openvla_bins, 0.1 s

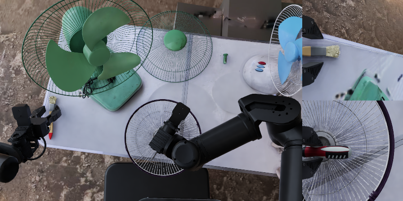R 56 157 941, 3 18 98, 83 55 -13, 26. L -425 37 991, -3 -42 91, 100 -3 2, 49. Camera 993, 0 -22 -98

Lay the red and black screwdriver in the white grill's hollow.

128 128 128 128 128 128 0 128 128 128 128 128 128 118
